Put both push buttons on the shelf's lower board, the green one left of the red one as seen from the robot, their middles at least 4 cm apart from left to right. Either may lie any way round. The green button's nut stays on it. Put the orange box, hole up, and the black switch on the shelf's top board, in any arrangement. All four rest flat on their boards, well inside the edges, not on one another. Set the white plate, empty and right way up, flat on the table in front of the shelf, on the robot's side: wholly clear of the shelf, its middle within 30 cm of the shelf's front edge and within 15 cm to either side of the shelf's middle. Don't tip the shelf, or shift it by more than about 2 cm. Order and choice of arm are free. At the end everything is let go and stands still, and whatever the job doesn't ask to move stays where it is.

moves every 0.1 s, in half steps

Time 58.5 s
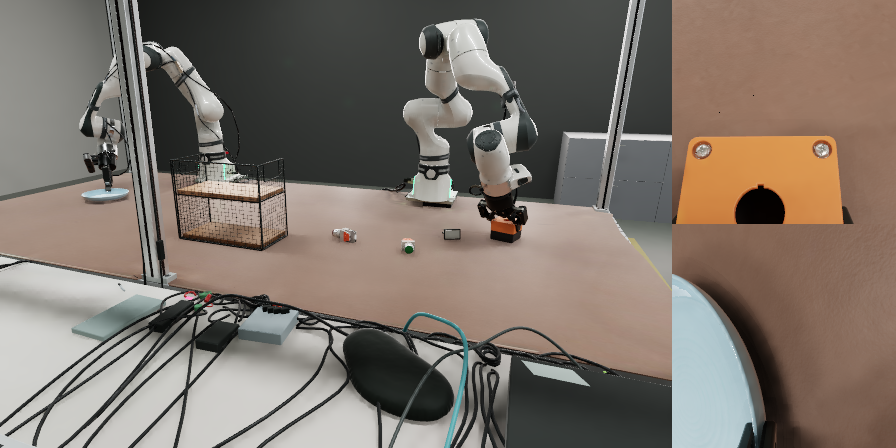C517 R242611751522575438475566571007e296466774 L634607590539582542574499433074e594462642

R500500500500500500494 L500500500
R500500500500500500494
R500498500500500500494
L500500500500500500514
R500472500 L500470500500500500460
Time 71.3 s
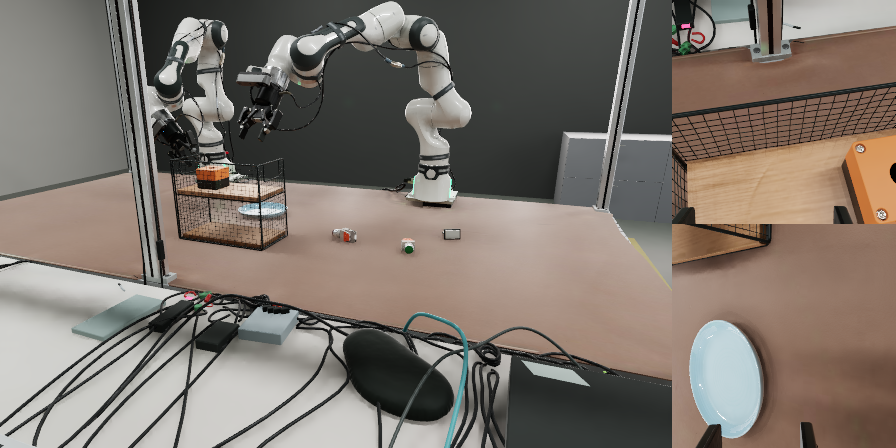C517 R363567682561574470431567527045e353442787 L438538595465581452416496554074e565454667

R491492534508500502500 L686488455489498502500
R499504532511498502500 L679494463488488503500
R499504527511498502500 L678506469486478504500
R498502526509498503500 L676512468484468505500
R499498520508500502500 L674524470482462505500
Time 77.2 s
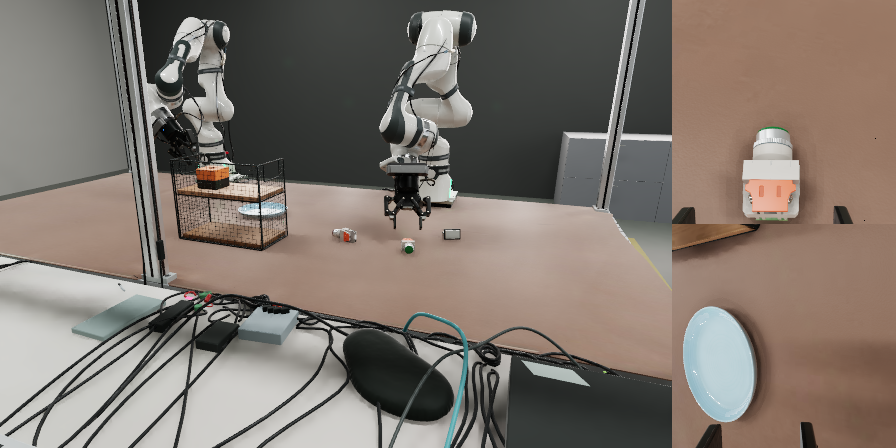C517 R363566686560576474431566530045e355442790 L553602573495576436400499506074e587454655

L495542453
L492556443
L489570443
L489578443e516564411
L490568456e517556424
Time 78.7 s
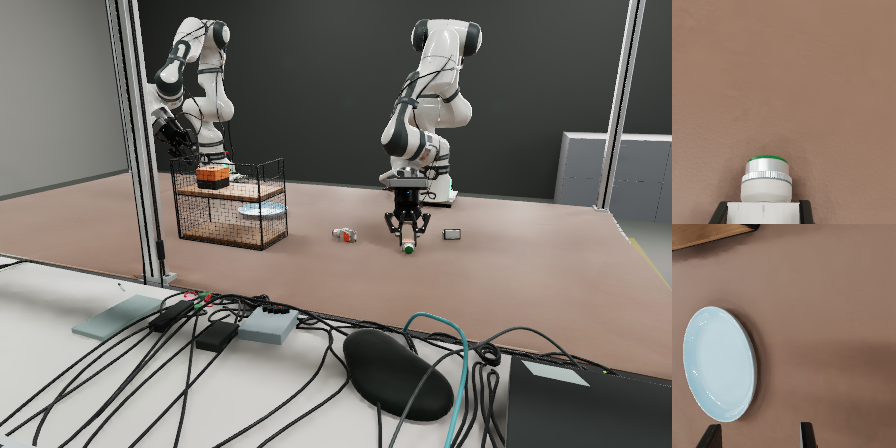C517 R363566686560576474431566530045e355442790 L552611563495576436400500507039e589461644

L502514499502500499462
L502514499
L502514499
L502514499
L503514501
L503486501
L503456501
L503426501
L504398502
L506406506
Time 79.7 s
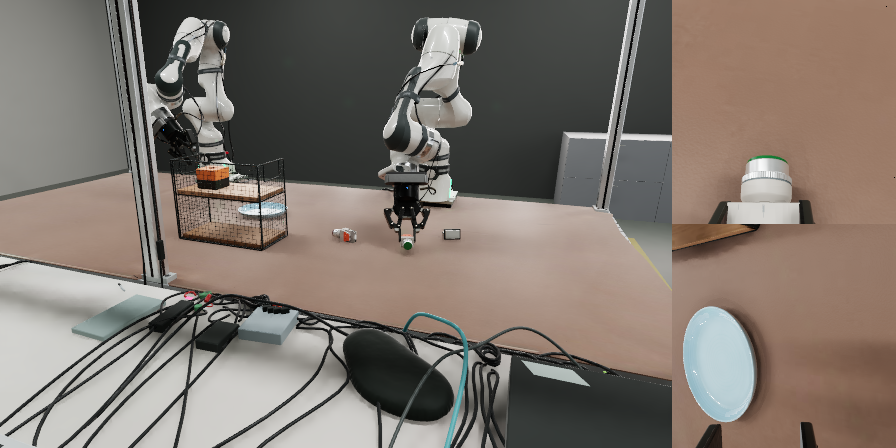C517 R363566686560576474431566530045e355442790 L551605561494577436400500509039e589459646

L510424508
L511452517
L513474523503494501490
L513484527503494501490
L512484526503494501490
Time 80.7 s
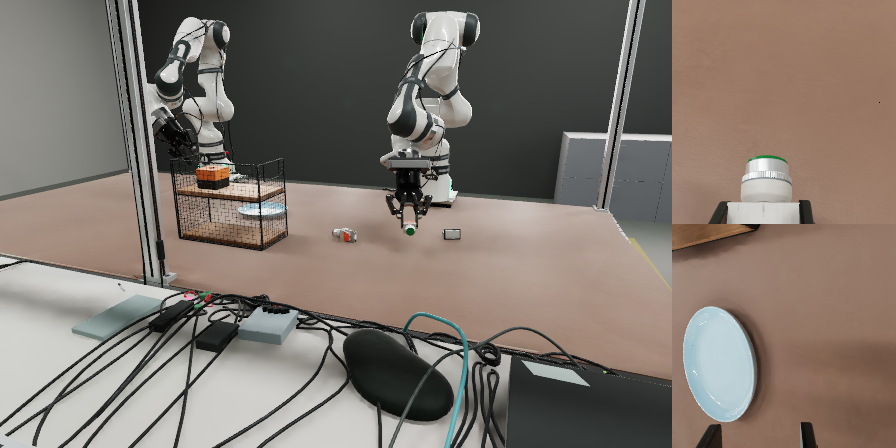C517 R363566686560576474431566530045e355442790 L552596563495577436400500507039e590454653

L497506499
L501508497
L502508496
L499508496
L498508497
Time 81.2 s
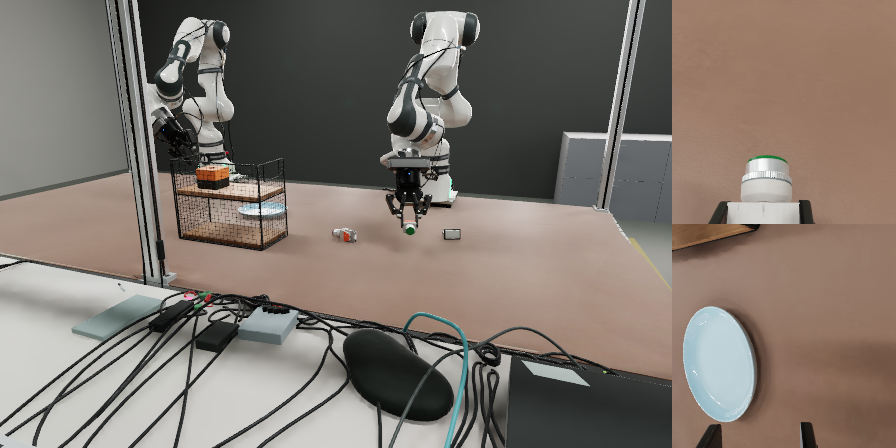C517 R363566686560576474431566530045e355442790 L552596563495577436400500507039e590454654

L498508497
L498508497
L498508497
L497506495
L497504495
L497502492
L497500492
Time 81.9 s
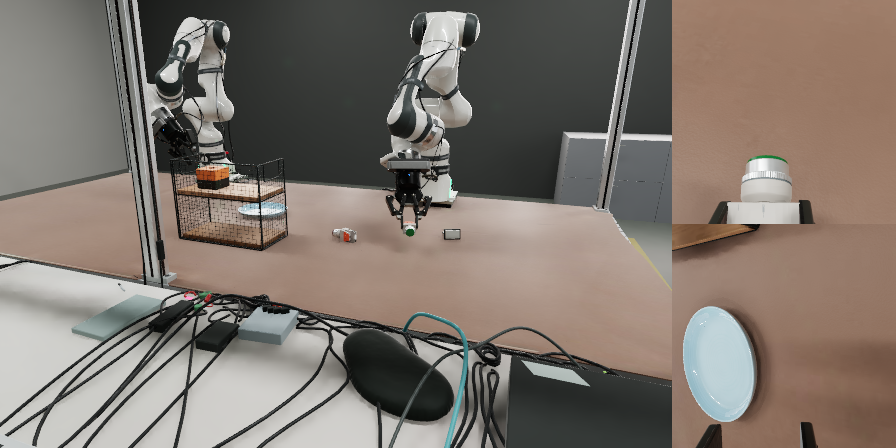C517 R363567686560576474431566530045e355442790 L552597564495577437400500507039e589454653

L497498492
L498498494
hold
hold
hold
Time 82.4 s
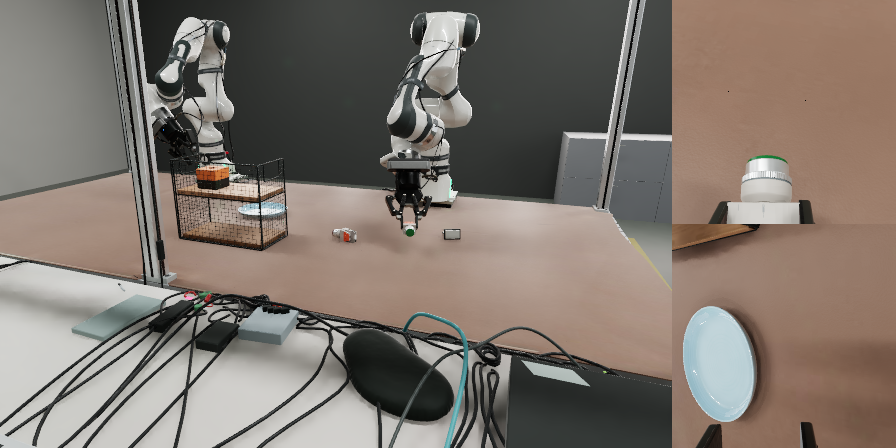C517 R363567686560576474431566530045e355442790 L552597563495577436400500507039e589454653

hold
L465500523500504500490
L430500543500508500490
L387500572500512500490
L361498594499516498490
L352496609496518498490
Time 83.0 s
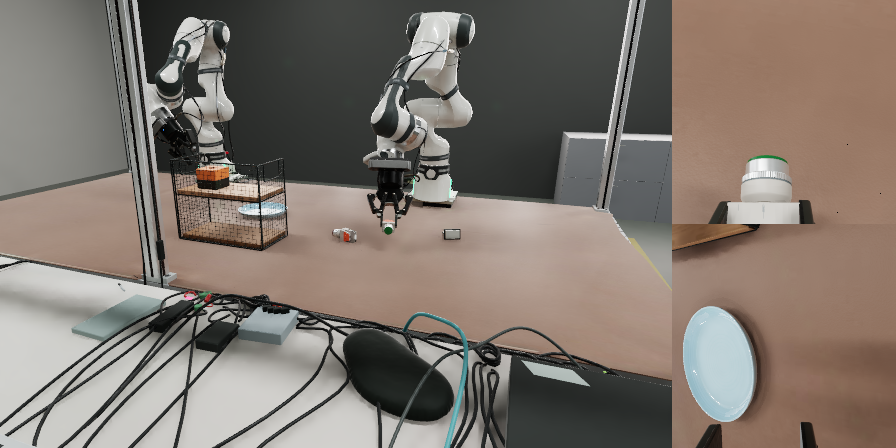C517 R363567686560576474431566530045e355442790 L534598571489577437401497513039e585454654

L354492613495518496490
L362488610492516496490
L367484607492516496490
L370482605491514497490
L370480605491514497490
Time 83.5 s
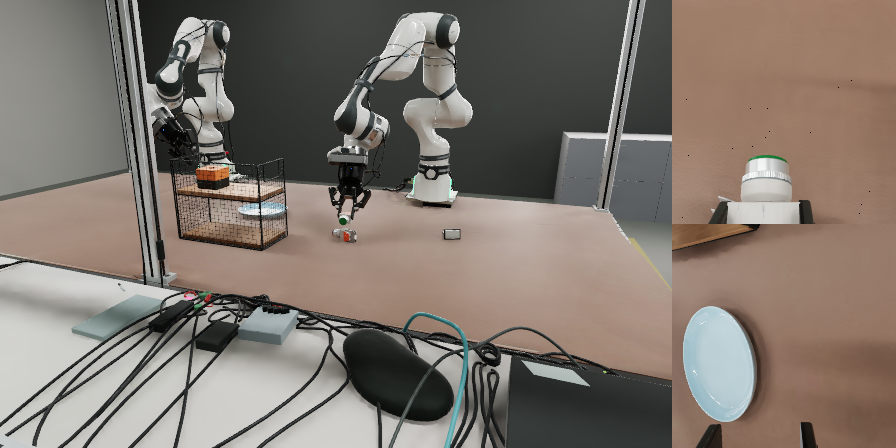C517 R363567686560576474431566530045e355442790 L504596591482574435403497524039e575454659

L369480603489514498490
L366482602489512498490
L361482598487512499490
L355482596488512500490
L351482593487510502490
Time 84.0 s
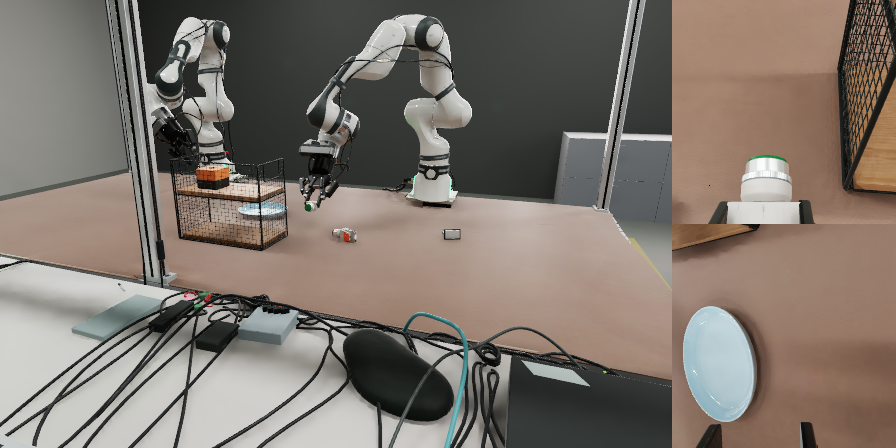C517 R363567686560576474431565530045e355442790 L477591611475568431405498532039e565456663

L350484592487508502490
L347488581485508503490
L343492570485506503490
L360512520488504500490
L376532476492502498490
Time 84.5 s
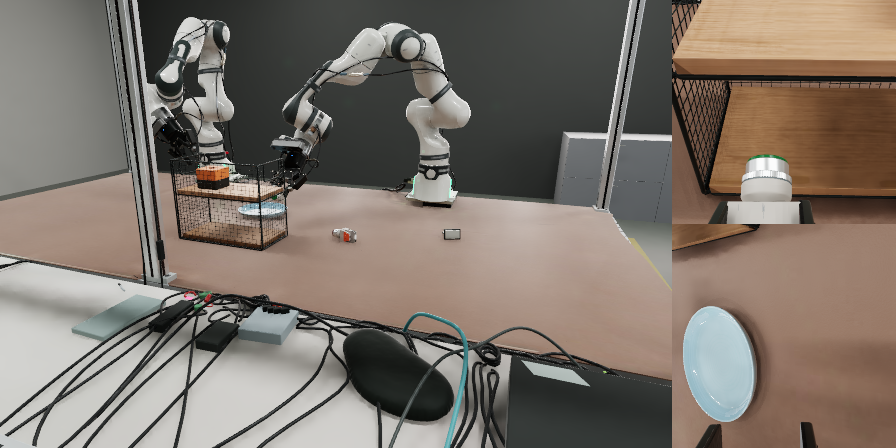C517 R363567686560576474431565530045e355442790 L449588625469559426407498537039e552464663

L407552427
L426562395
L438562380
L438560383
L437552398500508500490
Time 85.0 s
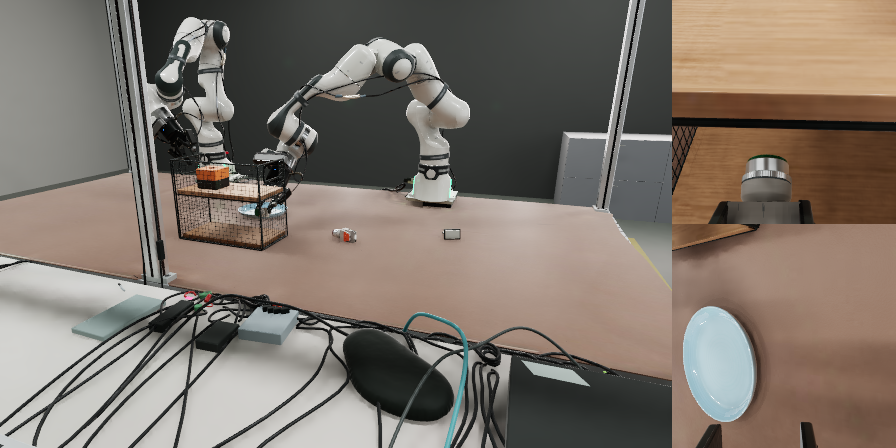C517 R363567686560576474431566530045e355442790 L438598607473559424406500534039e544478655

L438546406500508500490
L448536429500508500490
L457530449498508501490
L465524468498510501490
L469520478498510501490
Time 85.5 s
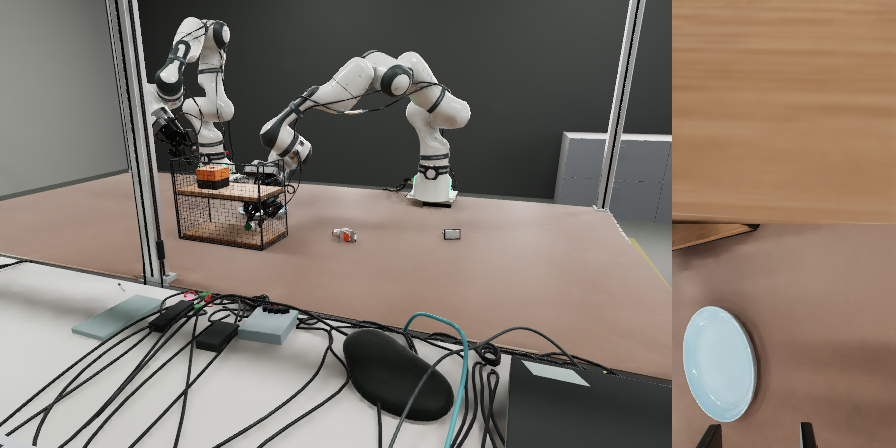C517 R363567686560576474431566530045e355442790 L433605595473560424406500533039e540488649

L474510486498510501490
L480508492498510501490
L482508495498510501490
L484508498498510501490
L486508497500510500490
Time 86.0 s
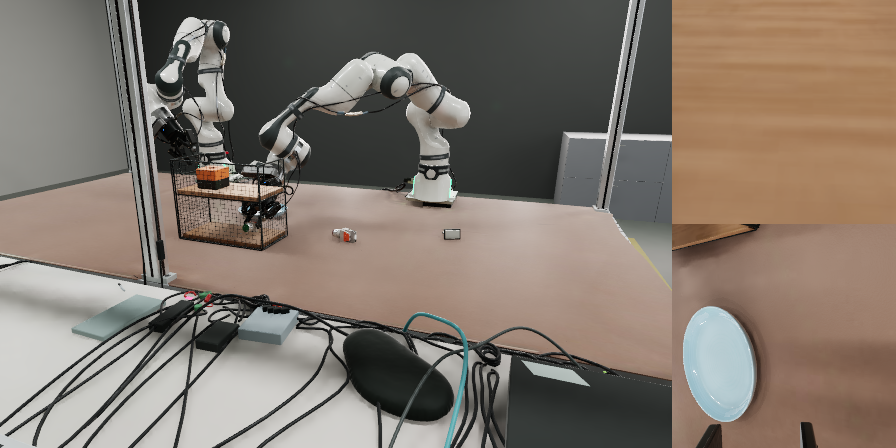C517 R363567686560576474431566530045e355442790 L432605594472559424406499534039e540489649

L486508497500508500490
L489508498500506500490
L491508501
L494506502
L497506502
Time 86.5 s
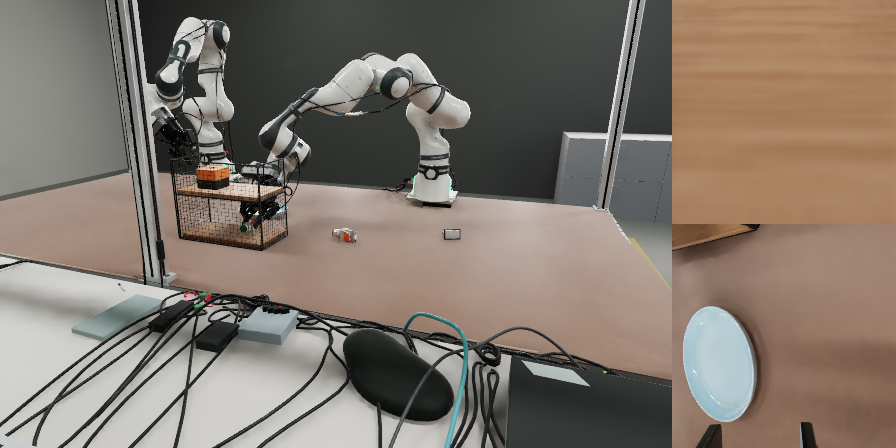C517 R363567686560576474431566530045e355442790 L430605594470559425407499537039e540490648

L498506504
L498506504
L499506503
L499506503500502500527
L499506503500502500527
L501506504502500499527
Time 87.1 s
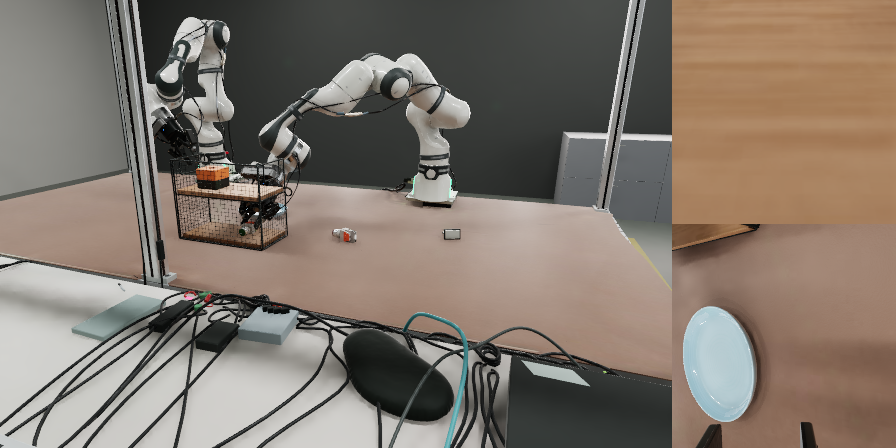C517 R363567686560576474431566530045e355442790 L430606594469559425407500538052e540490648

L501502502500500500519
L499492498498498501506
L499484498
L499484498
L501486502
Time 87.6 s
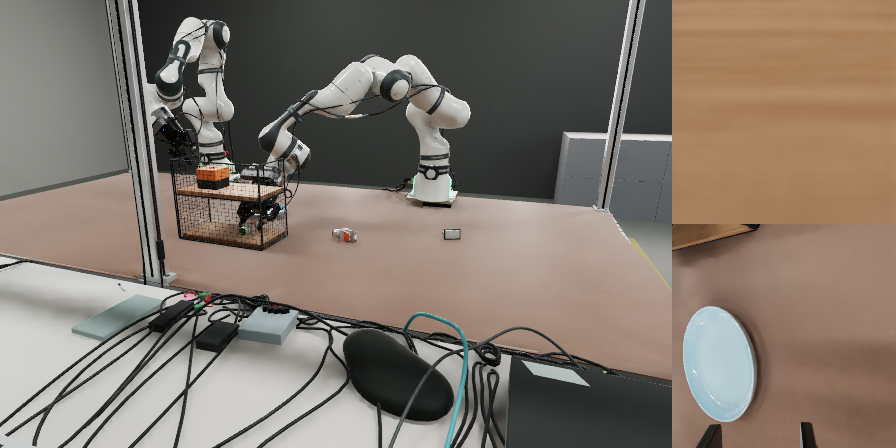C517 R363567686560576474431566530045e355442790 L430607594469559426407499538065e539491648

L502488503
L504490502
L504490502
L506492501
L521476532
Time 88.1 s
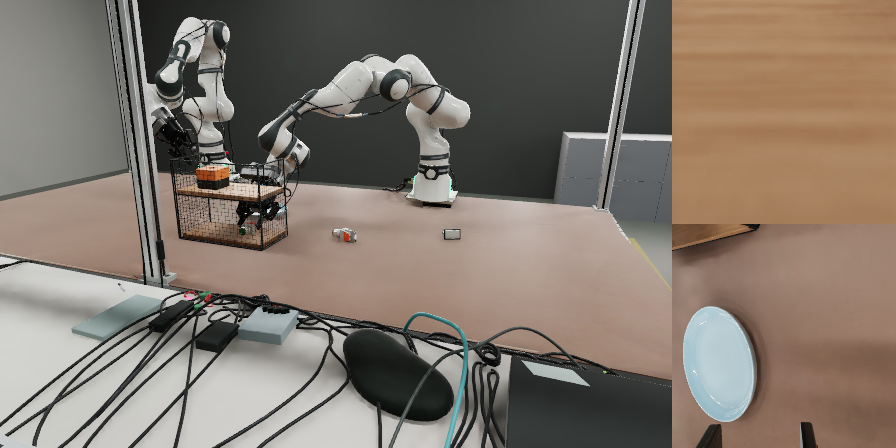C517 R363567686560576474431566530045e355442790 L429606594469559425407499538065e540490649

L536460565
L553442602
L565426625
L587418629503494498500
L603418624505492497500
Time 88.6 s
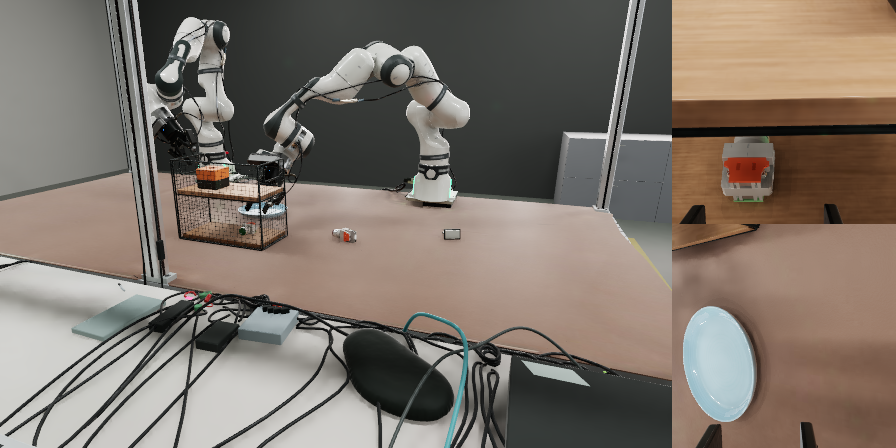C517 R363567686560576474431566530045e355442790 L433596613467559426408499540065e544478655

L643428583514484488519
L678440546524476482519
L705456502532470476518
L715468474540472474505
L716476461543474474500
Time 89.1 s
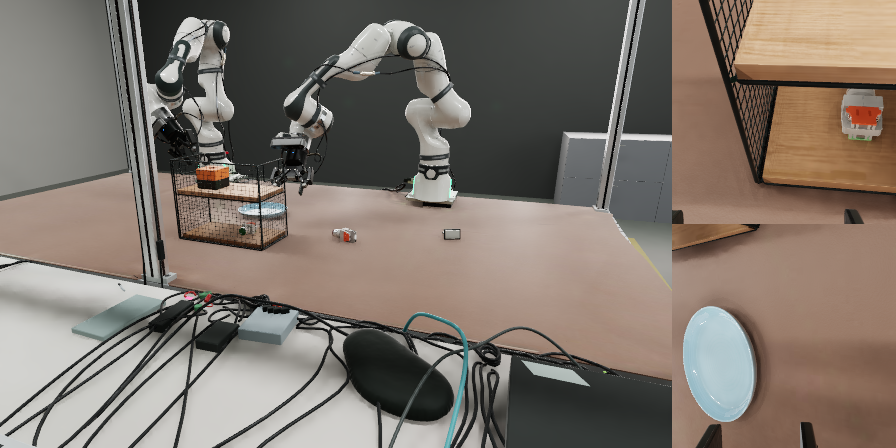C517 R363567686560576474431566530045e355442790 L463586618486572432404506526084e559459664

L711480460545474478500
L703480467543474481500
L696478474541476485500
L692478479541478493500
L689476481538478496500
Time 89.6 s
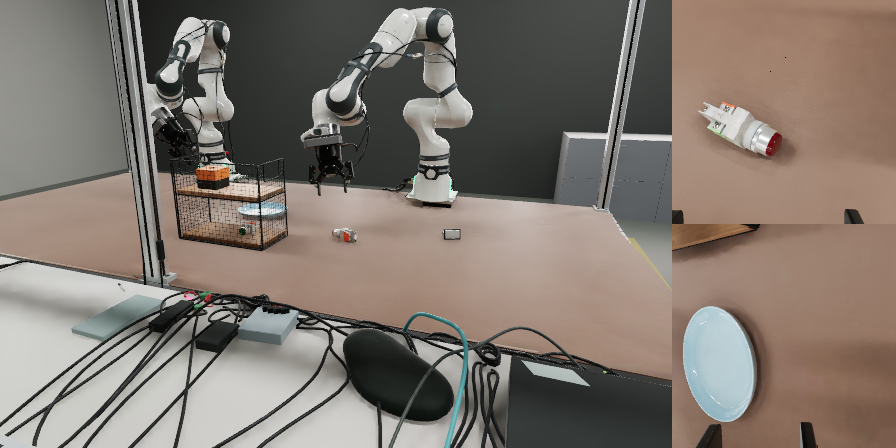C517 R363567686560576474431566530045e355442790 L500585610507589455402514512084e576448672

L685476476535478503500
L680474472530478506500
L677476467527480511500
L676478466522480515500
L675480464519482518500
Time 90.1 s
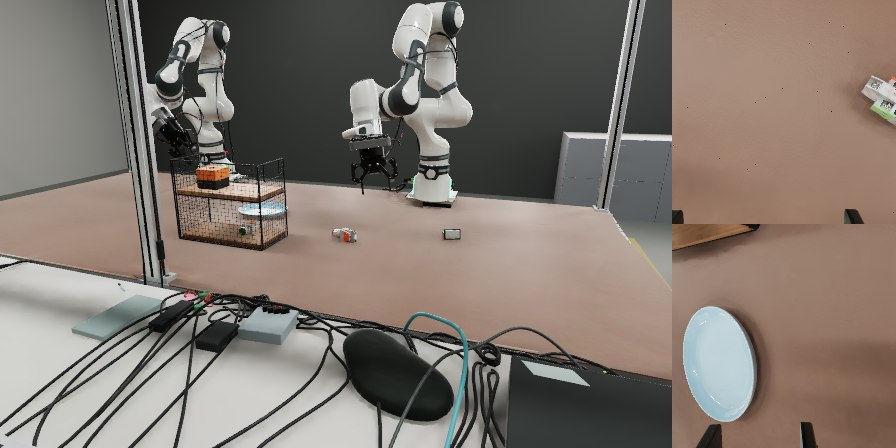C517 R363567686560576474431566530045e355442790 L536583604511597478401512501084e586443685

L676482461518484520500
L674486460512488518500
L672488459509490518500
L670494460507494514500
L669498463506498513500
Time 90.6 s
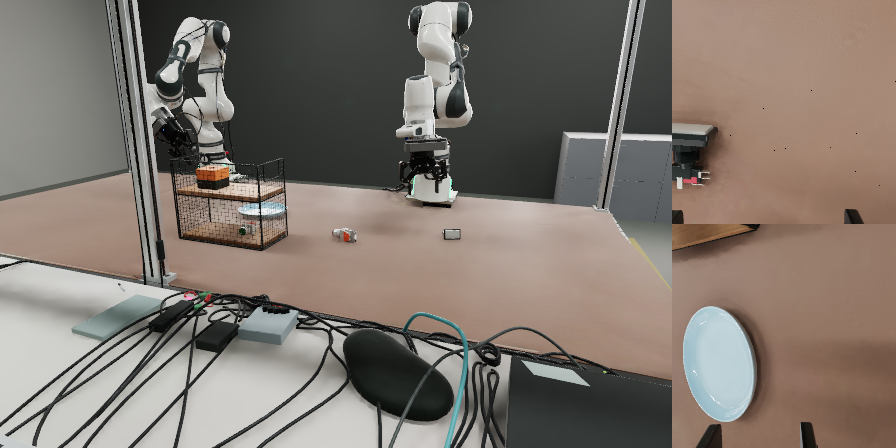C517 R363567686560576474431566530045e355442790 L571582597505599490400504496084e593442689

L646526467504500509500
L621554469503502508500
L573586473500502507500
L537610473500500507500
L512592478
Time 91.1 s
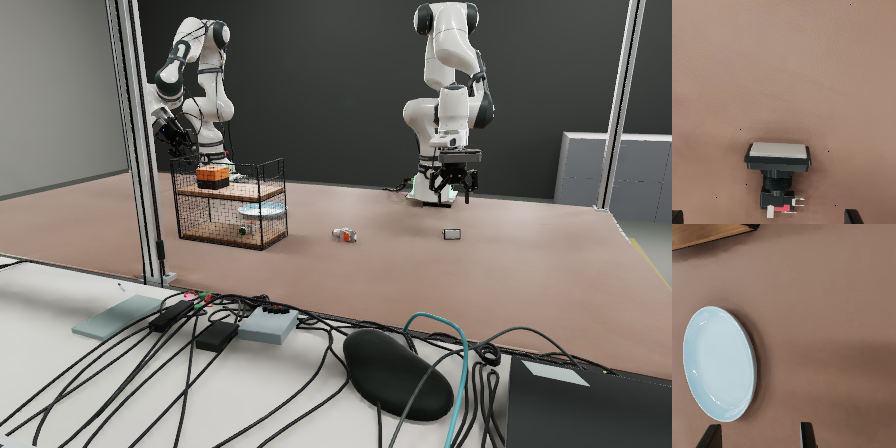C517 R363567686560576474431566530045e355442790 L591592595502600492400502497084e597443682

L501562480
L502530477
L503506472
L503496472
L502496474
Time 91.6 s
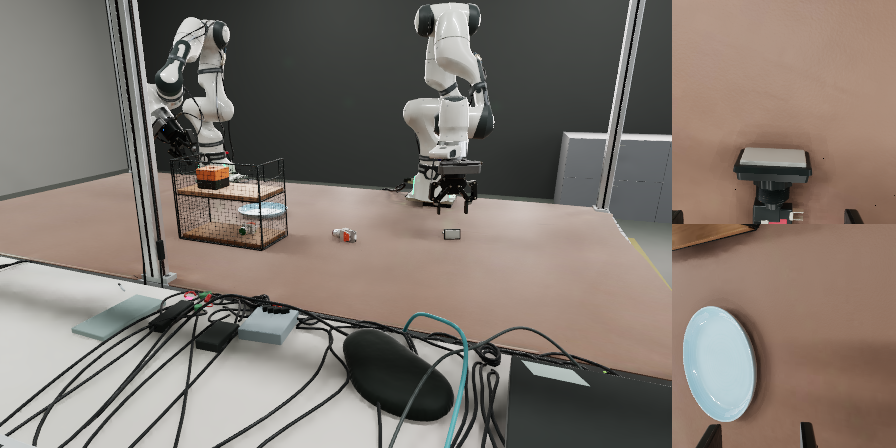C517 R363567686560576474431566530045e355442790 L591597594501600492400501497084e596444674

L504500481
L504502488
L503506493
L501506497
L499506498
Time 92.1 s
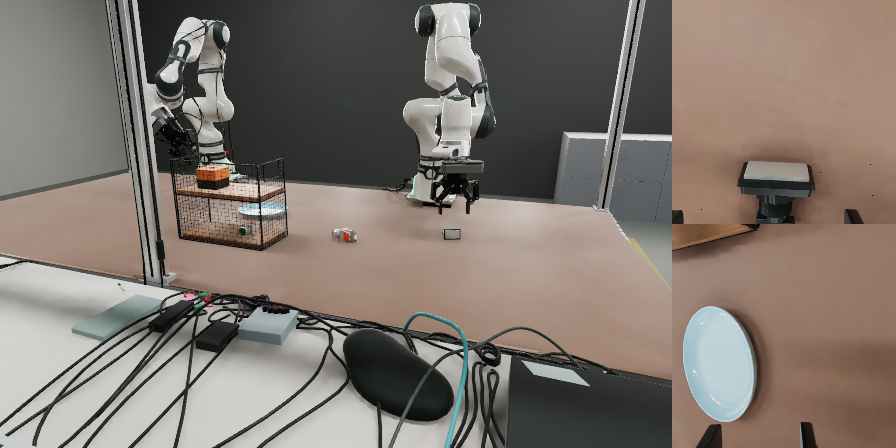C517 R363567686560576474431566530045e355442790 L592597592500600491400500496084e596445673

L497504499
hold
hold
hold
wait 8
L497520492500506500500
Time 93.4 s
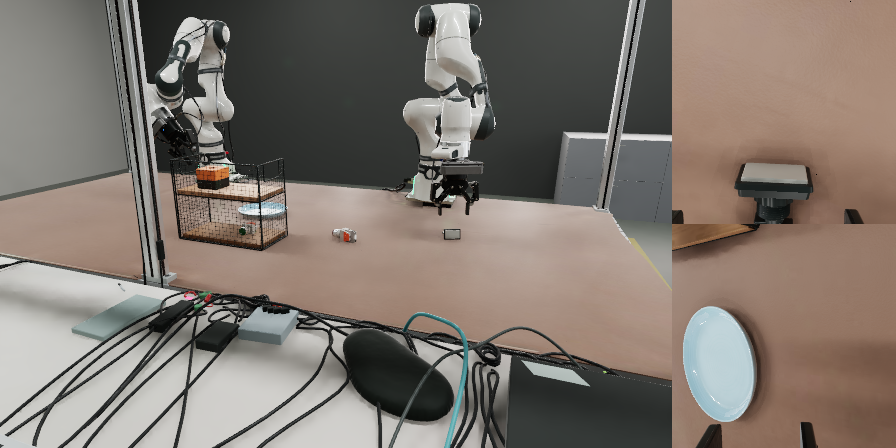C517 R363567686560576474431566530045e355442790 L591598592500600491400500497084e596445671

L496542483500512500500
L495562482500512500500
L498576482502510499500
L500580486
L501578487
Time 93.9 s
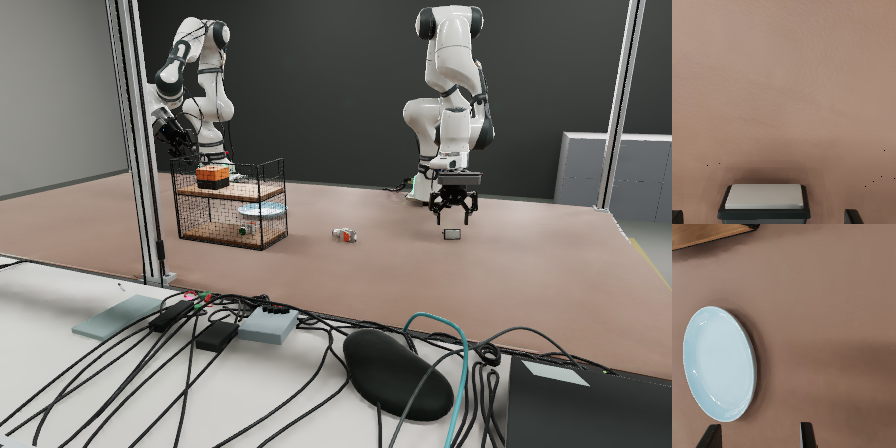C517 R363567686560576474431566530045e355442790 L590606590500600491400500501084e595449663

L502556489
L503534491
L504516492
L506504494
L505500497499502498460
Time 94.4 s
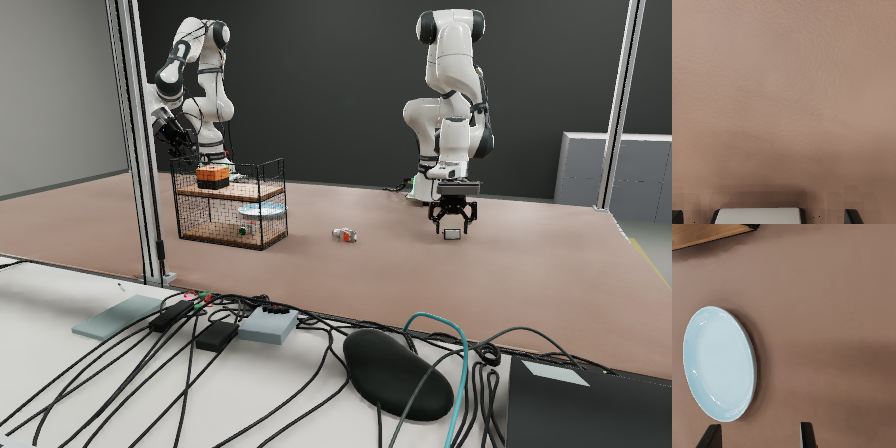C517 R363567686560576474431566530045e355442790 L590612589500600491400500503083e595452656

L506502501500500500460
L507502503500498500460
L504502502500498500460
L499502503500498500460
L497502502500498500460
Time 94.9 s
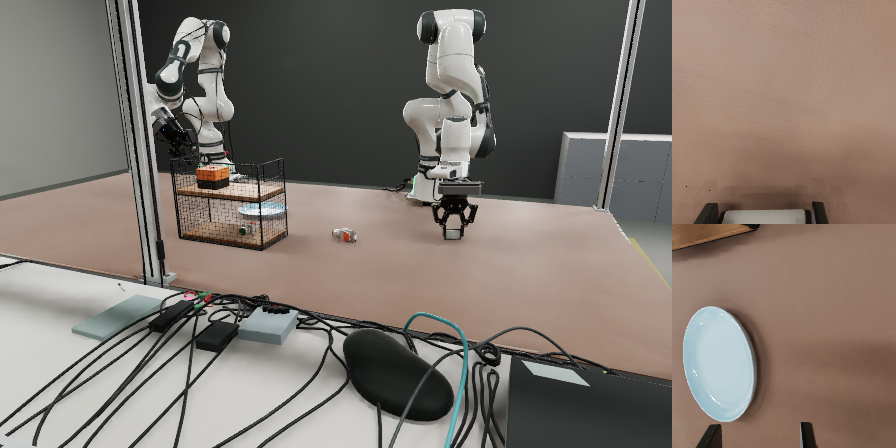C517 R363567686560576474431565530045e355442790 L591612588500600491400500503052e595452656

L497502502500498500460
L497502502
L497502502
L497502502
L497502502
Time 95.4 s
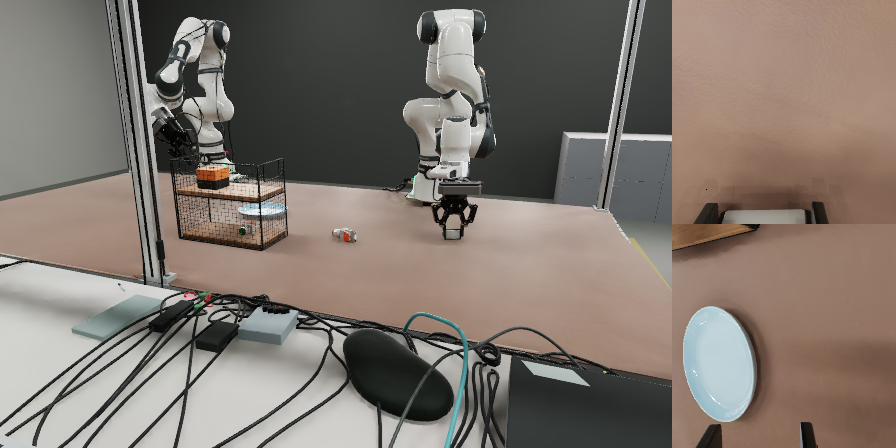C517 R363567686560576474431565530045e355442790 L591612588500600491400500503052e595452657

L497474502
L497444502
L498414504
L501386504
L505398508
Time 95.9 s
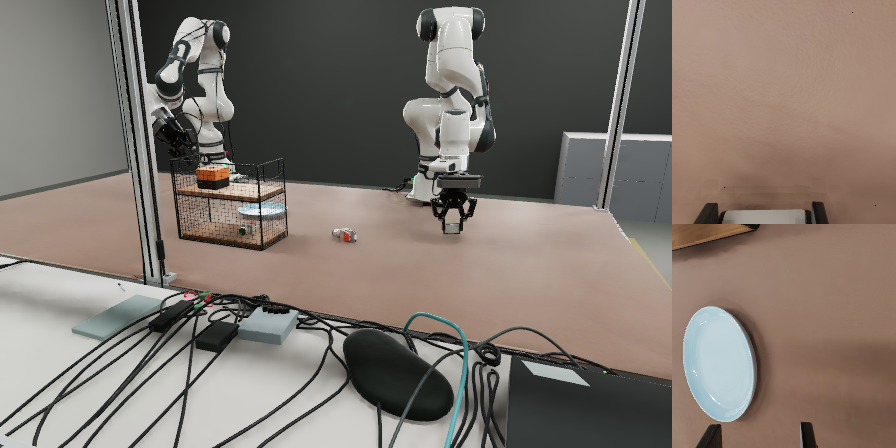C517 R363567686560576474431565530045e355442790 L590605587500600491400500503052e596449661

L507422510
L504452517
L503476522
L502486521
L500484519
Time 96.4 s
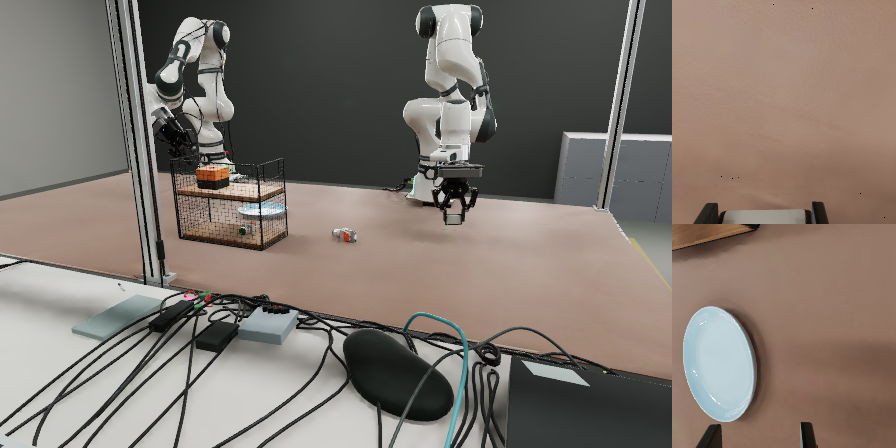C517 R363567686560576474431565530045e355442790 L591599587501600491400501503052e596446668

L500482514
L501482509
L502486506
L502492503
hold
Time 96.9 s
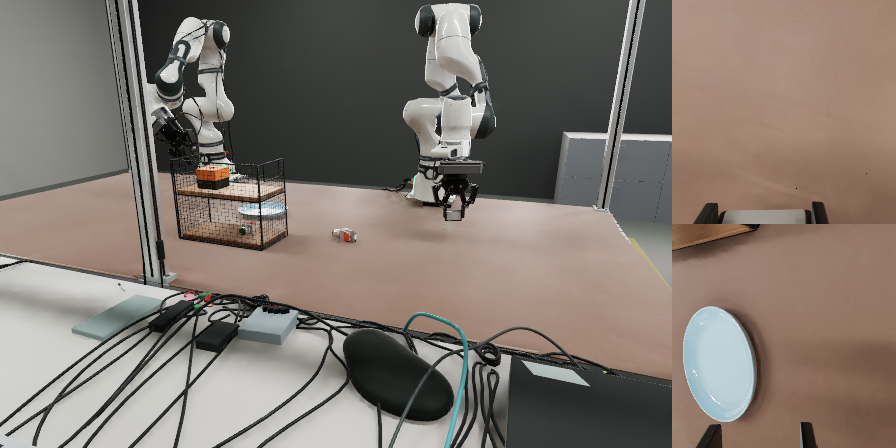C517 R363567686560576474431565530045e355442790 L591597589500600491400500502052e596445671

hold
L498506497
L499504496
L499504496
L499504496
L499504496
L499504496
L499504496
L499504496
L499504496
L499504496
L499504496
L499504496
L498504494
L498502494
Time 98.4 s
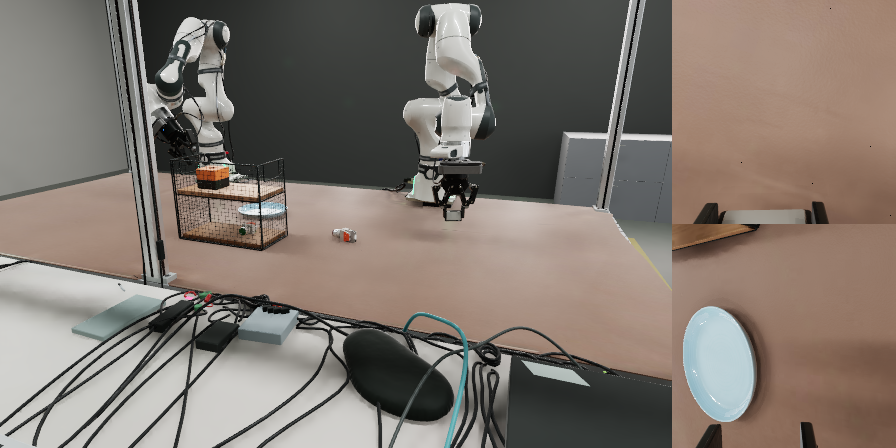C517 R363567686560576474431565530045e355442790 L591597589500600492400500503052e596445671

L499500496
hold
hold
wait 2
L462492508502502499490
L424484516502506499490
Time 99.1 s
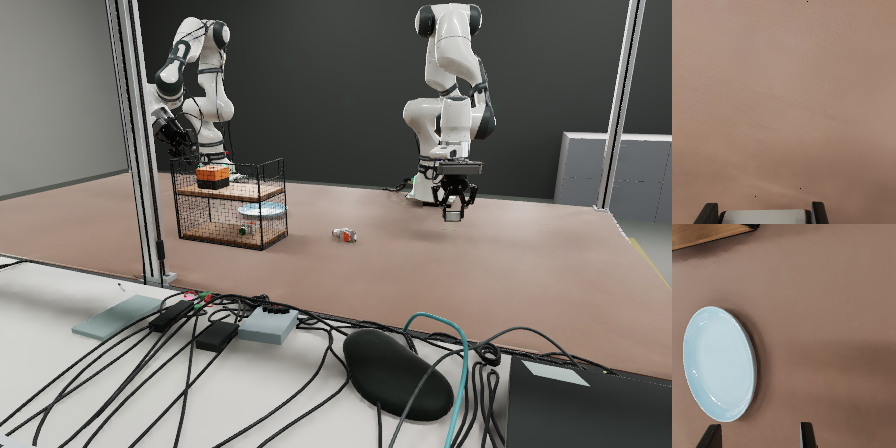C517 R363567686560576474431565530045e355442790 L589597589500600491400500504052e595445671

L376472529503508498490
L344462543505508497490
L328452555504508495490
L331446563501506494490
L342444573498504494490
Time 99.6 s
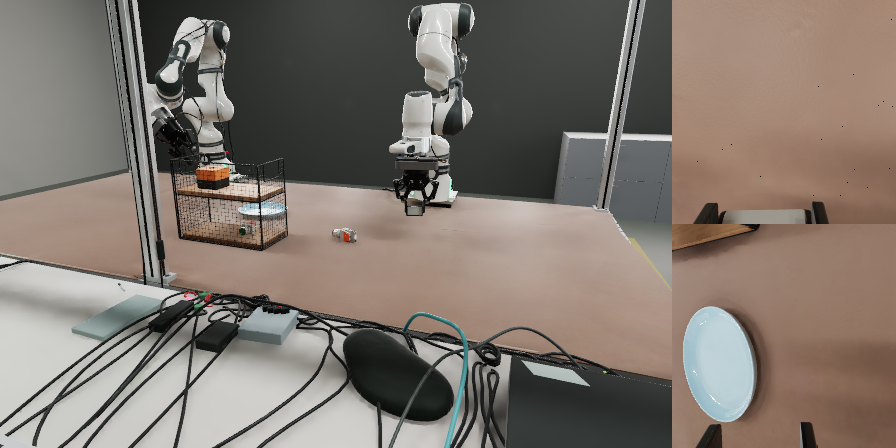C517 R363567686560576474431566530045e355442790 L558593596499600494401499511052e590445675

L352446578496502493490
L363450590494500494490
L370452597491498494490
L373452602488496493490
L376452603484496494490
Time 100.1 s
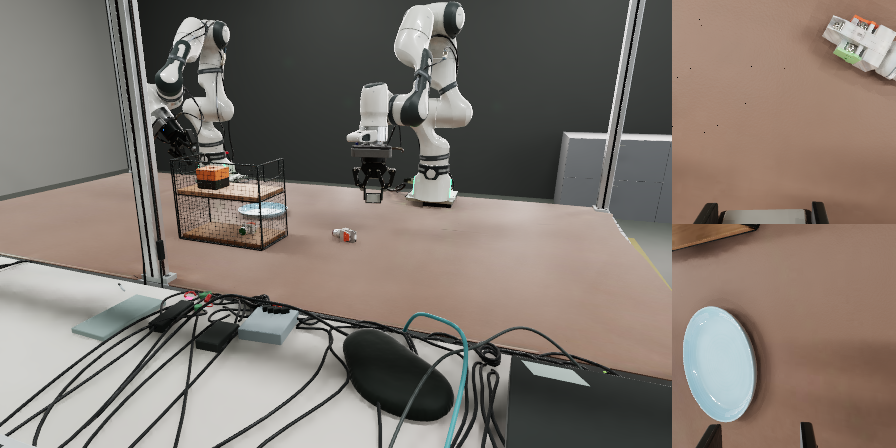C517 R363567686560576474431566530045e355442790 L527587613498600492401499513052e585443683

L376448596482496495490
L375444587480498494490
L372440575480498494490
L367438563478498495490
L359434540479502497490
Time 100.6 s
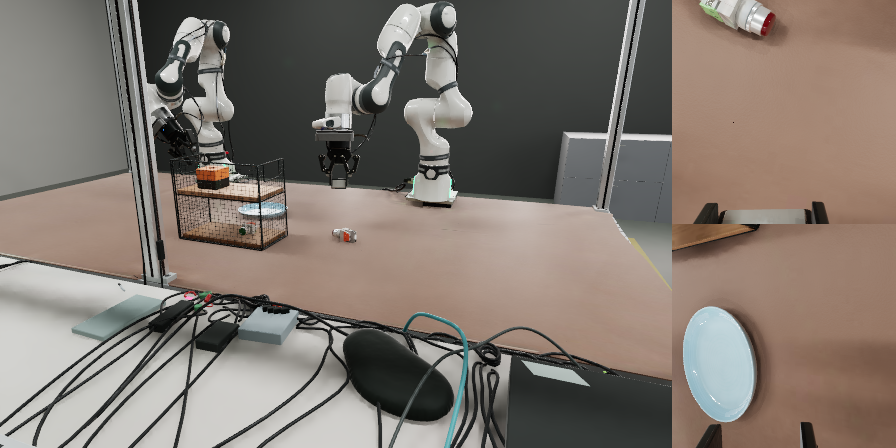C517 R363567686560576474431566530045e355442790 L499578631497599483401500514052e582443688

L350436520482504498490
L344438488484508498490
L337442463487510499490
L336444440490514499490
L338446425493514500490
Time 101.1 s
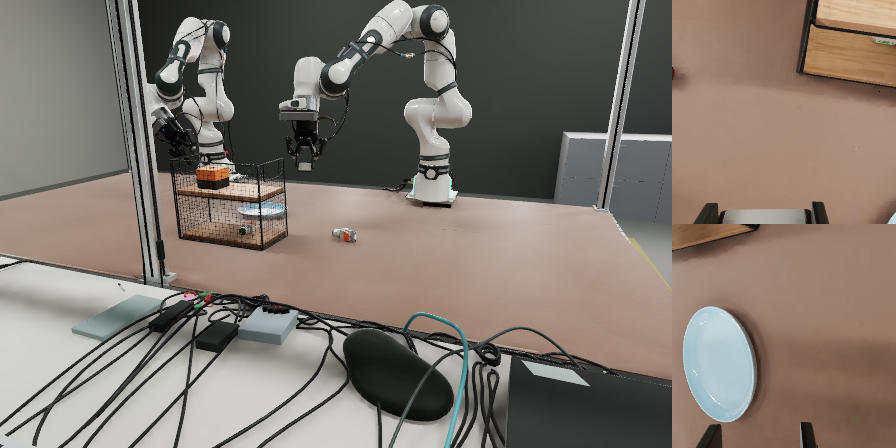C517 R363567686560576474431566530045e355442790 L470564631493597475403499523052e574447680

L341448411494516499490
L343446402494518499490
L354462390493520497490
L362478380492518498490
L385506377491512497490
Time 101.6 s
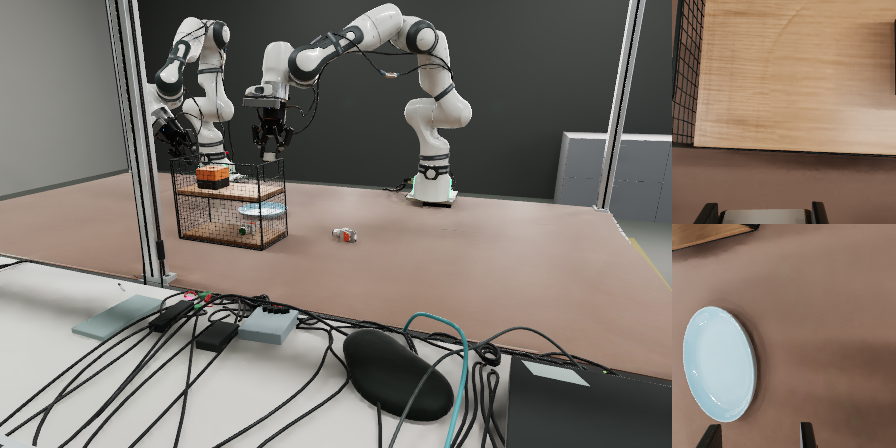C517 R363567686560576474431566530045e355442790 L444554615488596476406497534052e562458663

L404528376492508496490
L423548379492504496490
L434558378492504496490e417606454
L445558388491502494490e425600466
L455552398489500495490
